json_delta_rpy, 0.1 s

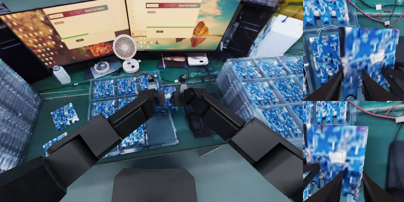R 571 -93 89, 37 34 -86, 20 -94 -28, 33. L 569 -6 94, 43 -26 -86, -2 -96 28, 33. Base. Camera 216 25 677, 51 0 -86, 1 -100 0

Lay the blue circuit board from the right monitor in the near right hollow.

{"right": {"grip": 0.32}, "left": {"grip": 0.32}, "base": {"forward": -5.0, "left": -0.6, "turn_left": 0.2}}
